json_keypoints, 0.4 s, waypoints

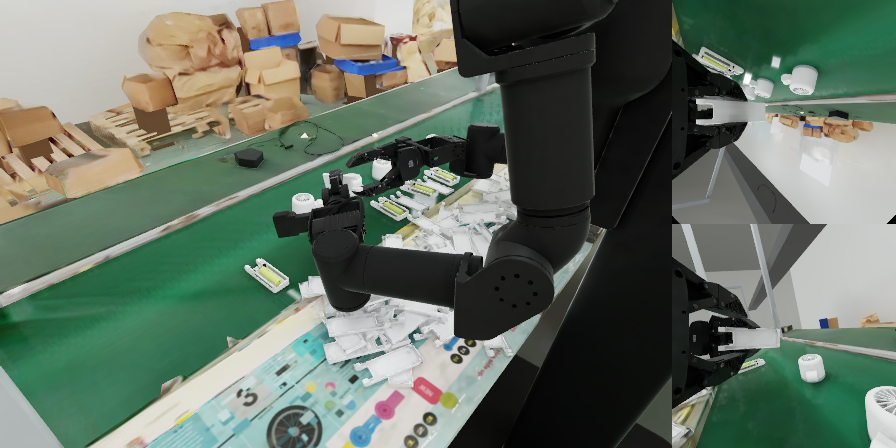R 362 85 124, 45 88 -17, -26 -5 -96, 60. L 385 107 116, 68 -72 -15, 26 4 97, 37. Camera -175 687 556, 58 -59 -57, -71 -70 0
{"right": {"points": [308.2, -20.4, 144.3, 372.5, 86.9, 162.1, 351.8, 82.6, 85.3]}, "left": {"points": [303.5, 192.8, 134.3, 392.4, 107.8, 143.6, 377.8, 105.4, 89.0]}}

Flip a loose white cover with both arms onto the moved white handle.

{"right": {"points": [314.0, -100.0, 168.5, 373.7, 11.6, 167.9, 365.9, -13.6, 91.9]}, "left": {"points": [304.1, 260.3, 150.1, 385.7, 174.8, 120.5, 377.0, 189.8, 82.6]}}
